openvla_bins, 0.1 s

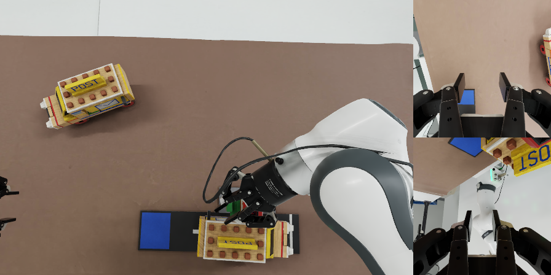R 39 160 560, -64 57 52, 62 78 -9, 29. L -413 145 562, -2 15 99, 2 -99 15, 52. Camera 878, 2 -15 -99

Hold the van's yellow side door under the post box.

124 129 135 125 126 115 88 128 128 128 128 128 128 151
